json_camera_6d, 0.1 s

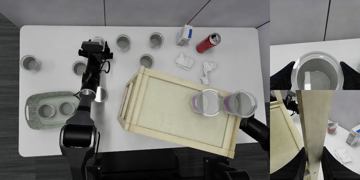R 279 36 697, -71 -58 40, 67 -73 14, 21. L -167 -210 882, 0 -79 61, 99 8 10, 64. Camera 935, 11 -8 -99
{"right": {"position": [0.279, 0.036, 0.697], "rotation": [-0.207, -0.364, -0.908, 0.671, -0.728, 0.138], "gripper": 0.021}, "left": {"position": [-0.167, -0.210, 0.882], "rotation": [0.132, -0.603, -0.787, 0.991, 0.081, 0.104], "gripper": 0.064}}

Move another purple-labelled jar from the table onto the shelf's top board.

{"right": {"position": [0.279, 0.036, 0.697], "rotation": [-0.208, -0.364, -0.908, 0.671, -0.728, 0.138], "gripper": 0.016}, "left": {"position": [-0.168, -0.209, 0.884], "rotation": [0.131, -0.609, -0.782, 0.991, 0.073, 0.109], "gripper": 0.053}}
